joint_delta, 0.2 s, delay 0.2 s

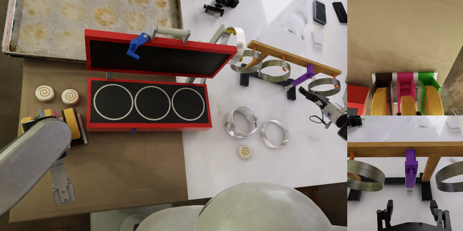R joints 56 104 -54 -91 102 39 -8, 461 -621 178, 76 -20 -62, -26 -96 0, 69. L joints 2 118 -10 -127 2 -30 -68, 332 322 135, 26 11 -96, -26 96 4, 27. Camera 153 203 864, 29 -31 -91, -11 -95 29

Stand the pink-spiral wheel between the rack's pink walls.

R500500500500500500500501 L548485482510518500502473
